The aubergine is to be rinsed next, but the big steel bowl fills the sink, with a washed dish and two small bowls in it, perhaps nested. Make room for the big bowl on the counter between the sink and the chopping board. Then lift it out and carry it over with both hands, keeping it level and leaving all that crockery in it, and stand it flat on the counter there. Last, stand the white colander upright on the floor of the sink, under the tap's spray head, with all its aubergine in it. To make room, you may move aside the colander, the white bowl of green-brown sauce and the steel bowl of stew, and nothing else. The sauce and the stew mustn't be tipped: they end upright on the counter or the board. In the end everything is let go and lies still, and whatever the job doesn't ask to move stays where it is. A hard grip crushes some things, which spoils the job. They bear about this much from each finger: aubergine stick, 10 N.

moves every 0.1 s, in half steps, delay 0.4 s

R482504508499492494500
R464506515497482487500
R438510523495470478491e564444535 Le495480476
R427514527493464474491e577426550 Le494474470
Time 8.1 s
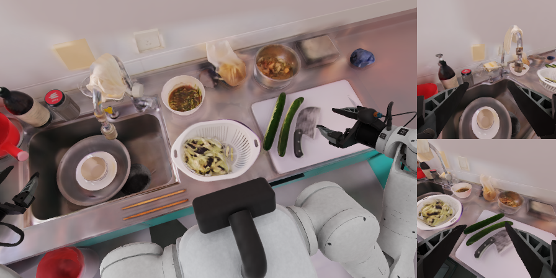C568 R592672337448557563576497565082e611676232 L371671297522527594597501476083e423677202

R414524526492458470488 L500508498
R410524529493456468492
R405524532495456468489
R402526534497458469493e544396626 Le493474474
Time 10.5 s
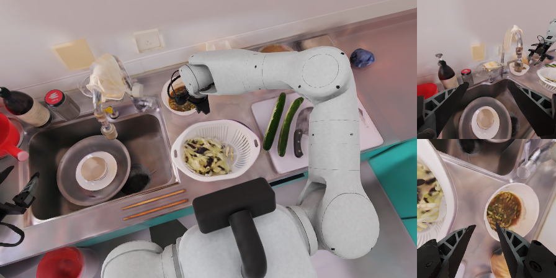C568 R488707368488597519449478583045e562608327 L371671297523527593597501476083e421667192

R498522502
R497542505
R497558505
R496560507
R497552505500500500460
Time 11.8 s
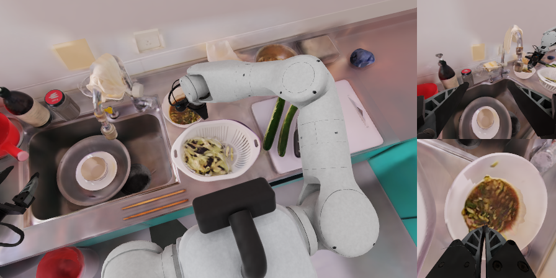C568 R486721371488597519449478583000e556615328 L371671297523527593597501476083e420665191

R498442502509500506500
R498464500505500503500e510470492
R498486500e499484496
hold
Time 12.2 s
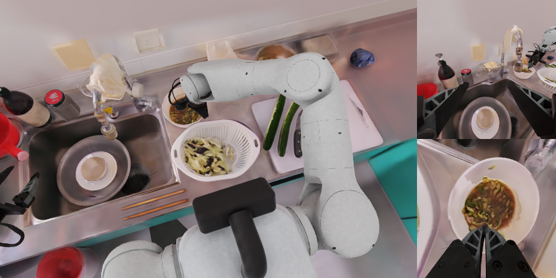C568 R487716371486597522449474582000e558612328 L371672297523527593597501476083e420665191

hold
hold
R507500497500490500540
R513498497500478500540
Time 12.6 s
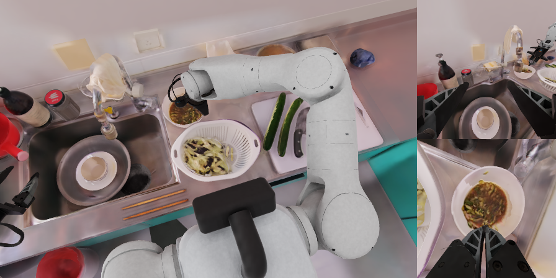C568 R486711371485596525450471582000e560608327 L371671297523527594597501476083e420665191

R523496499498470498535
R525494499498464498515
R527494500498464498500
R529496498499464496500
R527496498499464496500
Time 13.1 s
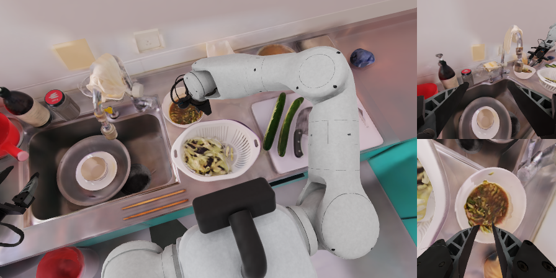C568 R488711370482596522438472573041e562607326 L371671297523527594597501476083e420665191

R527496498497464497500 Le497488493
R527494500497464497500 Le497486493
R528492504498464498500 L502504500
R526496504500464498500
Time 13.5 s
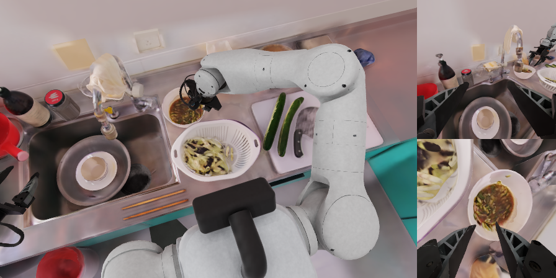C568 R493710369479597515419474553045e566605325 L371671297523527594597501476083e420665191

R526500504500464498500
R509528504498478498500
R496556507500494500500
R490566500498498500460
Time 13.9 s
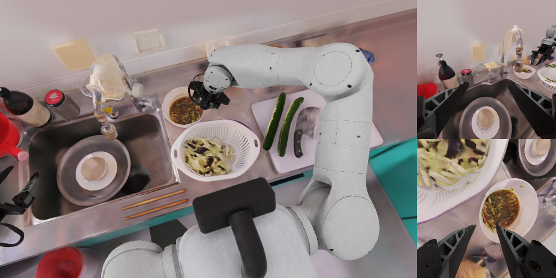C568 R498709368478597507407477529045e568605325 L371671297522527594597501476083e420664190

R494558501498500498460
R493530503500500500469
R500512500500502500489
R502504498
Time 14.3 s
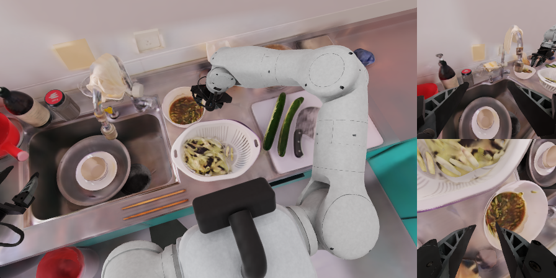C568 R498717369478597504405477519031e567608326 L371671297522527594597501476083e420664190

R502504498
R500486498500500502500
R500468500501500506498
R497450503502500511498 Le497490495
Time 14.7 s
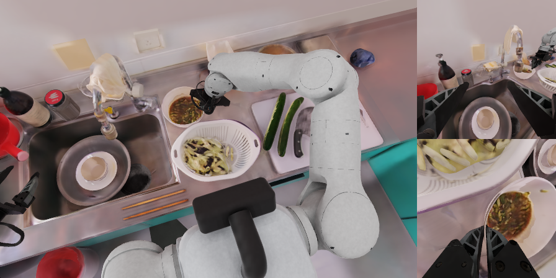C568 R497721369478597505405477519003e565611327 L371671297522527594597501476083e420664190

R489438512503500513498 Le497488493
R487454512504500511498
R488476508503500507498
R491490504
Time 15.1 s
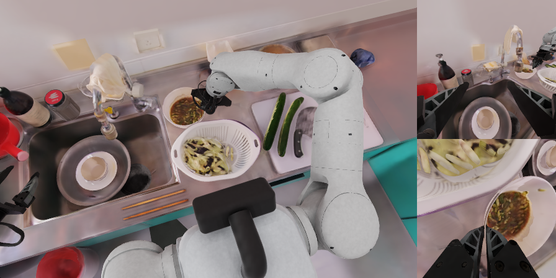C568 R499717368476597504405475519003e567609327 L371671297522527594597501476083e420663190

R493488505
R493488505
R492490507
R492492507
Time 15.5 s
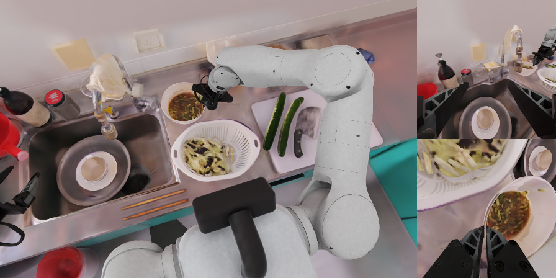C568 R498713369472596505406472519003e570607326 L371672297523527593597501476083e420662189

R495494505
R498496502
hold
hold
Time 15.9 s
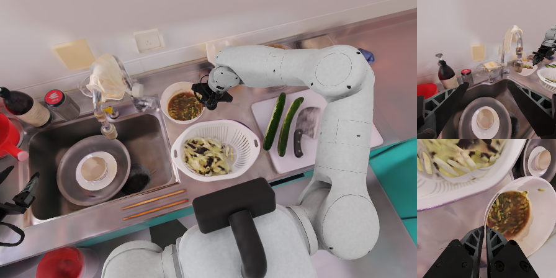C568 R497712370472596505406471519003e570606326 L371671297523527594597501476083e419662189

hold
hold
R515496505498504500498
R533492509497508497498
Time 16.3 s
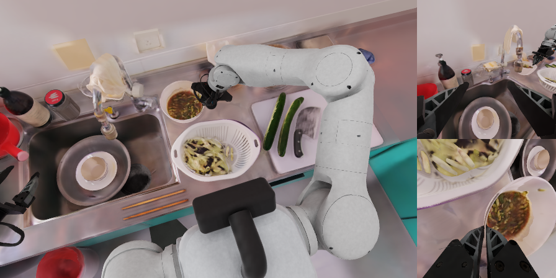C568 R497711370471596506406471519003e571606325 L371671297523527594597501476083e419662189

R560488517499512496498
R577484521498516498498
R594478521498518498498
R599472517498518498498
R600468512500518498498
R600468510500518500498e583496465
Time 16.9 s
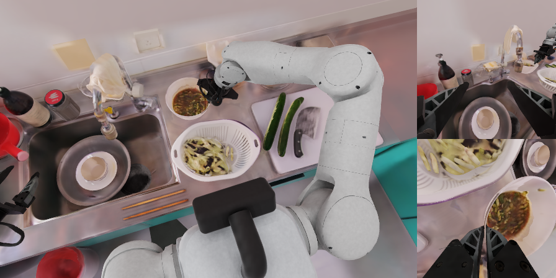C568 R507708373473596506408472527003e577604324 L371671297523527594597501476083e419662189

R601468506500518500498e584502461
R598466503500518500498
R596464503500518500498
R600468501500518500498
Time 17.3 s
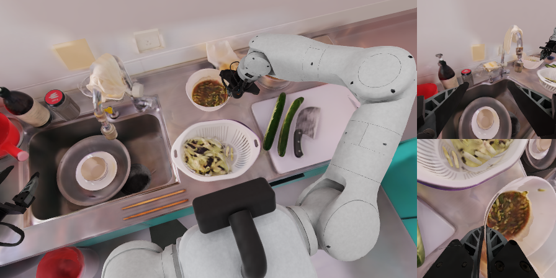C568 R527702376474596510412473539003e591602318 L371671297523527594597501476083e419662189

R598470499500518500498
R598470499500518498498
R598470501500518498498
R600472501500518500498e556536451
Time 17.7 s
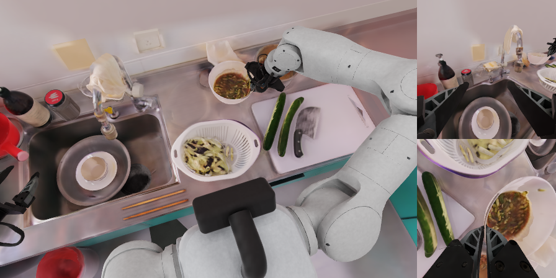C568 R547695377475596513418472550003e606602309 L371671297523527594597501476083e419662189

R602478502500518500498e553546452
R601482506502520502498 Le497490495
R599484505502520502498 Le497490495
R603492504500522500498
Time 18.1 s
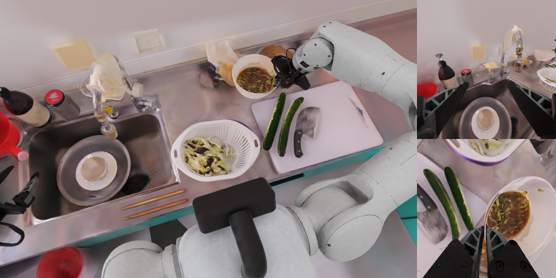C568 R567689376478596515425473560003e617606299 L371671297523527594597501476083e419662189

R604498502500520500498
R604500502500520500498
R604506500500522500498
R604510500500522500498
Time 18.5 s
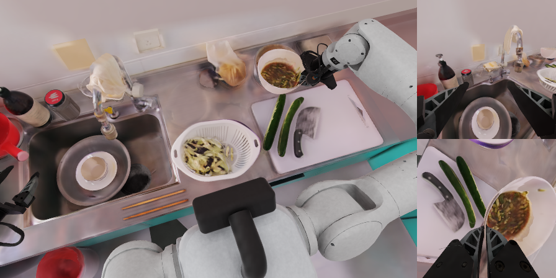C568 R588687377480596519434472570003e626616290 L371671297522527594597501476083e419661189

R601520498500522500498
R599526495500522500498
R596532490498522500498
R596534490500522500498
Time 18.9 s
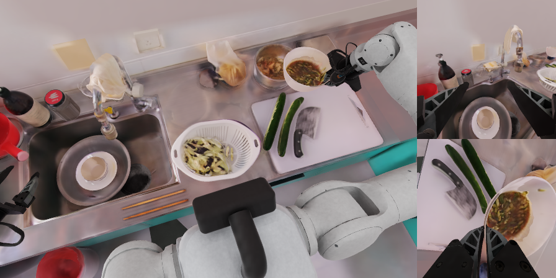C568 R609688378483596522445472579003e630624285 L371671297522527594597501476083e419661189

R593540486500522500498
R590544483500522500498
R584550482500520500498
R581556477500520500498
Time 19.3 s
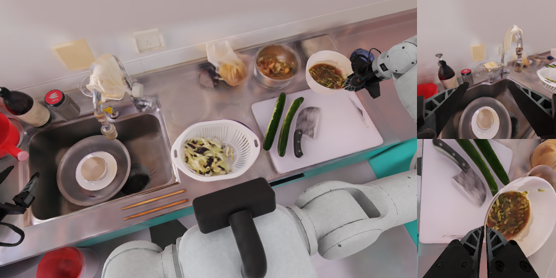C568 R629694376487596524458472587003e631632282 L371671297523527594597501476083e419661188

R558566476498514500498
R537570479498508500498e500494500
R515556487e501484504
R511546486495500497498
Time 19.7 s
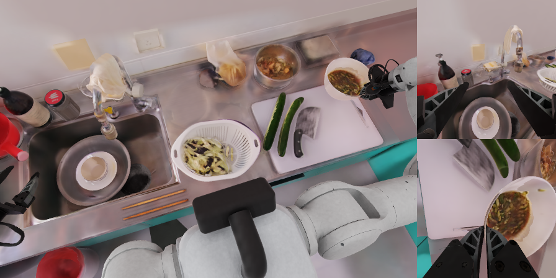C568 R647704373490596527472471592003e631637279 L371671297523527594597501476083e419661188

R503530495
R504520493
R504510493497500497540e500506498
R501502496498500498540
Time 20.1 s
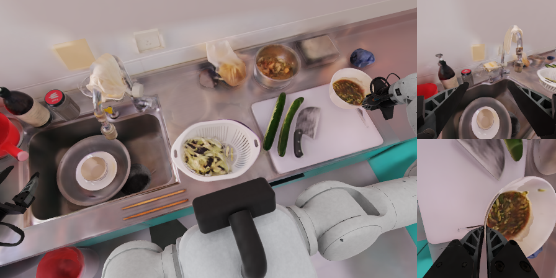C568 R651716371490596528476471593003e632638279 L371671297523527594597501476083e419661188

R499504494497498497531
R497506493496498499511e500494502
R502506492
R504508491
